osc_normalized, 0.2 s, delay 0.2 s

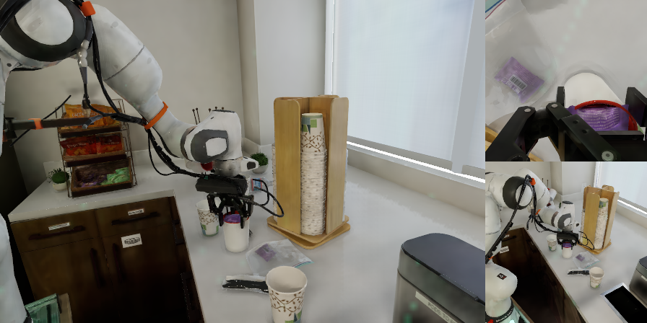R 550 99 106, -1 0 -100, -62 78 1, 65. Camera 154 -568 527, 54 80 -28, 82 -57 -6

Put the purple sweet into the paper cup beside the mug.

[0.001, 0.000, 0.102, 0.000, 0.000, 0.000, -0.32]
